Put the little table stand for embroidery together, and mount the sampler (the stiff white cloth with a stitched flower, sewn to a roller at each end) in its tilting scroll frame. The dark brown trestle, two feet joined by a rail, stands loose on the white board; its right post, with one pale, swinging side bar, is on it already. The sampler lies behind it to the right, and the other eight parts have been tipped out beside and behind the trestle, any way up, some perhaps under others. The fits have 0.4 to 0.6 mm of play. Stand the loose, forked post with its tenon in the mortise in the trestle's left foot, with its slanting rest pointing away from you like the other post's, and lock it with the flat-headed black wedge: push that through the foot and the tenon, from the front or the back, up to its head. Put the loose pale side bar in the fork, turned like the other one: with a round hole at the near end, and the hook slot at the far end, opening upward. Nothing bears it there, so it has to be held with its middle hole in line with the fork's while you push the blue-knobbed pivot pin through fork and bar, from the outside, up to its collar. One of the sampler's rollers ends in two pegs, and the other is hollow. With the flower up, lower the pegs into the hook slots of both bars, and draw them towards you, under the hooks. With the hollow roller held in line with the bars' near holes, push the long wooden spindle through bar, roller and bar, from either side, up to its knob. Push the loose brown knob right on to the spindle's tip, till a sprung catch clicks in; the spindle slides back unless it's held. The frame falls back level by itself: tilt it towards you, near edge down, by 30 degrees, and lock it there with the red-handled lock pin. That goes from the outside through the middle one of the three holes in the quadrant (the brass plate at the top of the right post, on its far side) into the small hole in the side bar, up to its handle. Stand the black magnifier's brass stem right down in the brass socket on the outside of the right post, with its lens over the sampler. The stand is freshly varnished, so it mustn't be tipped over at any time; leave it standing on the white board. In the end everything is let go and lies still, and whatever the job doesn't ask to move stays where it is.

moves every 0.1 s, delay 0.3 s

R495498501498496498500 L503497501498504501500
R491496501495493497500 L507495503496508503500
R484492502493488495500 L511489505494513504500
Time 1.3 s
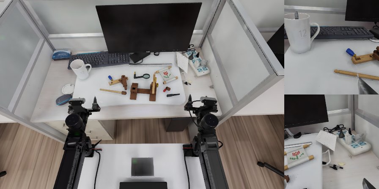C560 R577677352506507600599513493088 L422678353499513599600492502088

R481491502492485494500 L514486505493515505500
R479491502490483493500 L516485505492517506500
R478491502490483493500 L516487505492518507500
R478492502490483493500 L515488505491518507500
R479492502490483493500 L516487505491518506500
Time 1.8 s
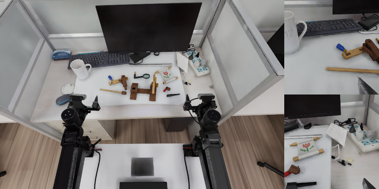C560 R571675353492517598599508507088 L426676355513523596599496487088

R479492501490483493500 L516487505492518506500
R480492501491484493500 L514489504492516506500
R486496500494489495500 L509493501495511505500
R488496499495490496500 L508494501496510504500
R489496499495491496500 L509494501496510503500
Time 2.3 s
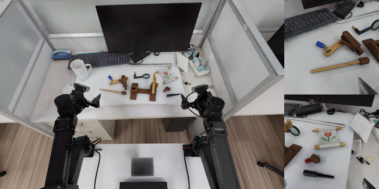C560 R562671355470535589595502531088 L433670358536539585592501461088

R488494500496491496500 L509493501496509503500
R490496499496492497500 L508494500496508503500
R493497499498495498500 L504496500498505502500
R493497499498495499500 L504496500498505501500
R493496500497494498500 L506494500498506501500
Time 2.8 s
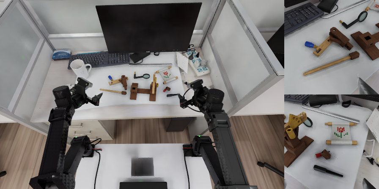C560 R557669356461545580590500544088 L437668359545548575585503448088

R492495500497493498500 L507493501497507502500
R493496499498494498500 L505495500498506501500
R495498498499496499500 L503497499499503501500
R497498498 L502498499
R498497499 L501497499
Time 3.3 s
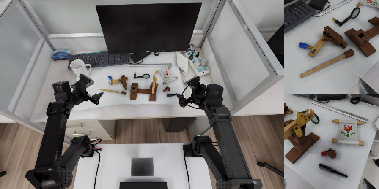C560 R554668356457551575586500550088 L439666359549553569581502441088

R498497499 L500497500
R498497499 L500497500
R499498499
hold
hold
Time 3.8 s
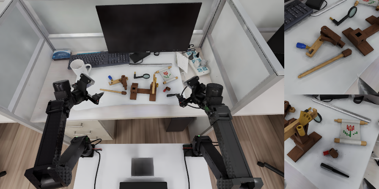C560 R553668356456552573585499552088 L439666359550554568579502439088

hold
hold
L504504505497496500460
L509508509494492501460
L513512516490487502474
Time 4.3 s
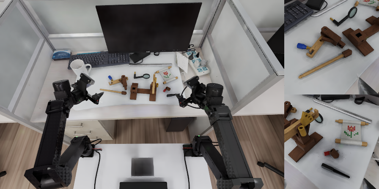C560 R553667356455551573585499553088 L439666359550553568579503439088

L515514519488483503493
L515515521487481504500
L515516521487480503500
L515516521486480503500
L516517520486480503500
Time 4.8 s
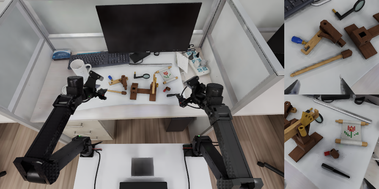C560 R553667356455551573585499553088 L447671364539565565586499450049

L516517518486480504500
L515517517486480504500
L515517517486480504500
L515518516486480504500
L515519515486481505500
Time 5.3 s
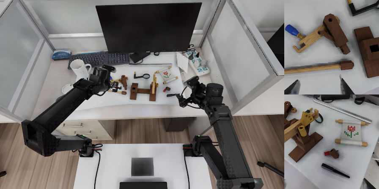C560 R553667356455551573585499553088 L456679374517581556597497475049

L513517513486482505500
L507512507490487504500
L504510505492489503500
L505508506493490503500
L506509507493490503500
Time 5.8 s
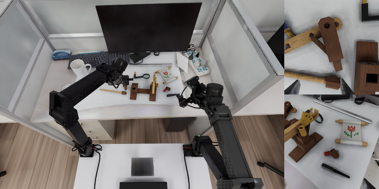C560 R553667356455551573585499553088 L465687382499592540600501501049

L504509504493492504500
L500505501496494503500
L499504500496495503500
L500503501497495503500
L501506502496495503500
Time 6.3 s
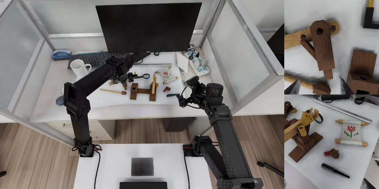C560 R553667356455551573585499553088 L469691385492595529599505513049

L501506501496495503500
L501505502496495503500
L499503500497496503500
L497502499498498502500
L496501498
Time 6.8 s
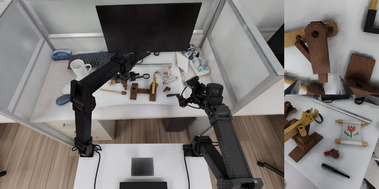C560 R553667356455551573585499553088 L471692387488596524598507519049

L497501499
L497501499
L497501498
L497501499
L497501499
L498501500
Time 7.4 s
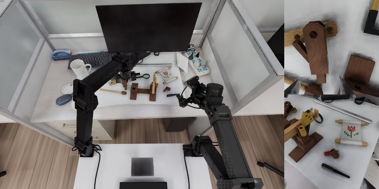C560 R553667356455551573585499553088 L471693387487597522597508521049

hold
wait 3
L498509501
L497516502
L498514502
L500511504501499500500
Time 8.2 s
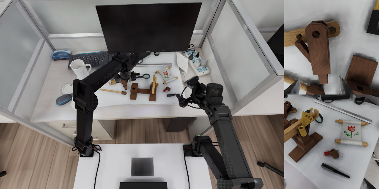C560 R553667356455551573585499553088 L471694387486597522597510521049

L501510503
L500511503
L499509502
L500508503
L500507503
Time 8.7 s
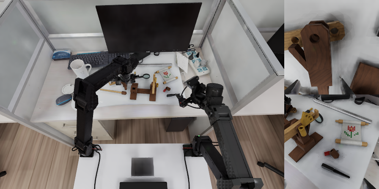C560 R553667356455551573585499553088 L469700387485597521597511522049

L500507502
L500507502
L500504502
L501502501
L501500501500501499464
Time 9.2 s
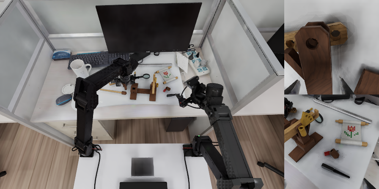C560 R553667356455551573585499553088 L469703388484597521597511523049

L501500501500501499464
L501500501500501499477
L501499501500500499487
L502500500500500499487
L501500500500500499487
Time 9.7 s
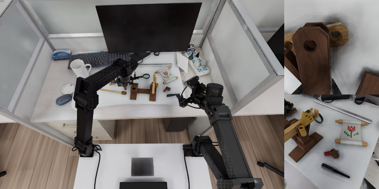C560 R553667356455551573585499553088 L469704388484597521597511523027

L501500501
L501500500
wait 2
R491497502500496501460 L500491500
R482494504500491503460 L500482500
R471490506500485504471 L500475498501503499490
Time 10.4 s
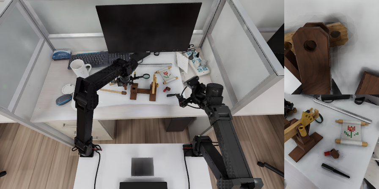C560 R553667356455551573585499553088 L469704388485597521597510523027

R465487507501482505490 L500473495502506499490
R462485507501480506500 L502475493504512496490
R462485507501479506500 L504479492506516494490
R476489504502487504500 L504488495504512496490
R476490503502487504500 L505489498505512496490
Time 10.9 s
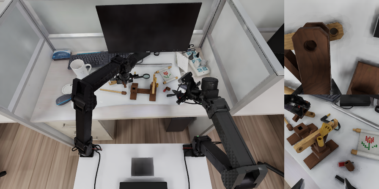C560 R542664359439550562573505568046 L469697387489597523598507518027

R469488505501484504500 L505490495505515494490
R476491504501487504500 L504489496505512495490
R476490503501486504500 L506488498506513495490
R470487505501483505500 L506489495506515494490
R477491502501487504500 L505490497505511495490
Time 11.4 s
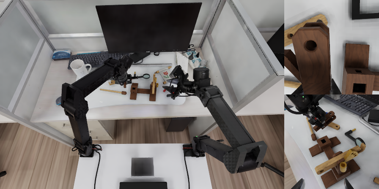C560 R527660362423545545554509584046 L471691384503595530600498498027

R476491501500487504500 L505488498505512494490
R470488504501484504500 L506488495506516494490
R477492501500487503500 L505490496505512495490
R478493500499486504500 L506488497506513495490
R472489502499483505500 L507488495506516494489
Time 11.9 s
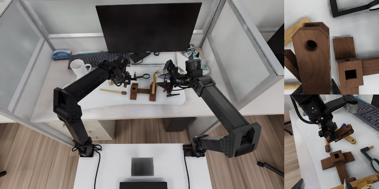C560 R515655366412539528535511593046 L473687382517593534597490478027

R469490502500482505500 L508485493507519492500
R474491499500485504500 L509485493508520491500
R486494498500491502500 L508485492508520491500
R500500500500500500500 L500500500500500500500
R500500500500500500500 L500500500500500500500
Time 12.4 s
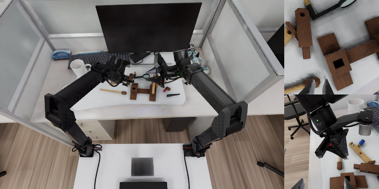C560 R502651368406534506511512599046 L476682379535587535588483455014

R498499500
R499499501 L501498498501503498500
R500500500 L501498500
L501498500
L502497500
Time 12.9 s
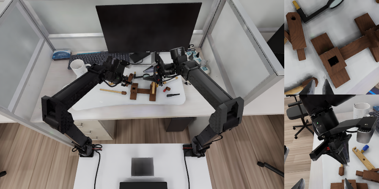C560 R499650369406533503507511599046 L476681378540585534583481448014

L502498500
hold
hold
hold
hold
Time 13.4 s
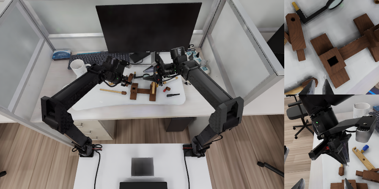C560 R499650369406533502507512599046 L476680378541585534583481447014

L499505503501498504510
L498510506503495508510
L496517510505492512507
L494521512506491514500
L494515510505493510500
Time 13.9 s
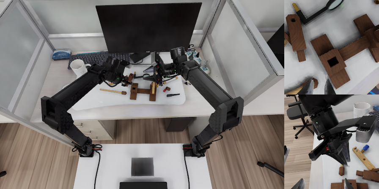C560 R499650369406533502506512599046 L477681378539585536583483447020

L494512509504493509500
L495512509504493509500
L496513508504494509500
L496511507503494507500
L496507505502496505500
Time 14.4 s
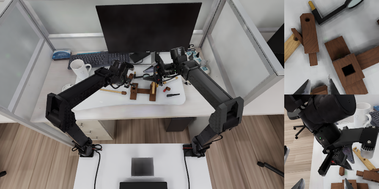C560 R499650369405533502506512599046 L475687382522586545589501454024

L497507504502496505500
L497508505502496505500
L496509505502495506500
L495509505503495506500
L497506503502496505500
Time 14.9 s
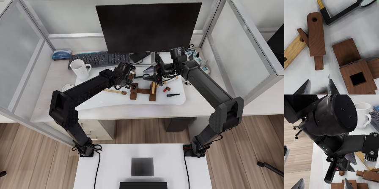C560 R499650369405533502506512599046 L475691384513586550590511459024

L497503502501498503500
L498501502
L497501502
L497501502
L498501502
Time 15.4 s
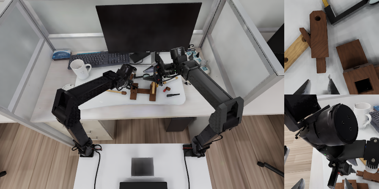C560 R499650369405533502506512599046 L474693385507585552591516462024

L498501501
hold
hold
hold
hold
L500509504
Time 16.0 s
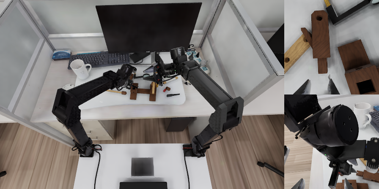C560 R499650369405533502506512599046 L474693385505585552591517463024

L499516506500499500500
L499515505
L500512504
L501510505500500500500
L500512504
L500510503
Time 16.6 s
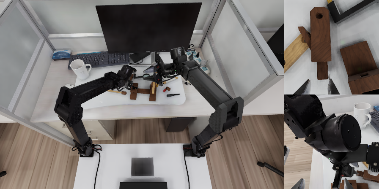C560 R499650369405533502506512599046 L473698387504585552592518464024

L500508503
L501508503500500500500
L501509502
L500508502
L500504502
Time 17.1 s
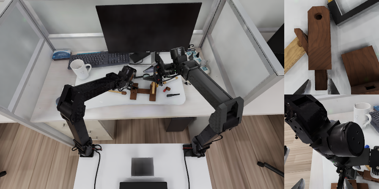C560 R499650369405533502506512599046 L473702389504585552592518465024

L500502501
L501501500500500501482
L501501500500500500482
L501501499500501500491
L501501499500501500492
